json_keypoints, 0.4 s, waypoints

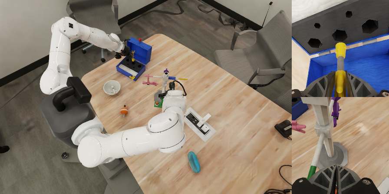R 513 -72 197, 39 51 -77, 79 -61 0, 0. L 554 393 147, 57 -1 -82, 4 100 1, 13. Camera 44 -447 1146, 31 41 -86, 79 -61 0
{"right": {"points": [466.0, -132.6, 289.1, 504.7, -65.8, 196.7, 520.6, -78.0, 196.7]}, "left": {"points": [484.7, 394.5, 245.6, 554.3, 409.3, 147.6, 553.0, 376.1, 147.2]}}

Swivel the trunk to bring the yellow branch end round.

{"right": {"points": [470.5, -118.9, 276.0, 509.7, -52.0, 183.9, 525.5, -64.2, 183.9]}, "left": {"points": [484.9, 393.9, 245.9, 554.6, 405.7, 148.0, 553.8, 378.9, 147.9]}}
